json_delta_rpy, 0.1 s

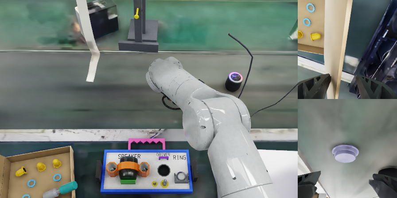R 554 -229 59, 6 -71 -70, 100 8 0, 68. L 244 521 219, 31 -1 -95, -30 95 -11, 31. Camera 0 11 855, 58 -1 -81, 0 -100 1

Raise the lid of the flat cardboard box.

{"right": {"grip": 0.87}, "left": {"position": {"x": -4.3, "y": 5.0, "z": 6.8}, "rotation": {"roll": -0.3, "pitch": 0.4, "yaw": 0.0}, "grip": 0.38}}
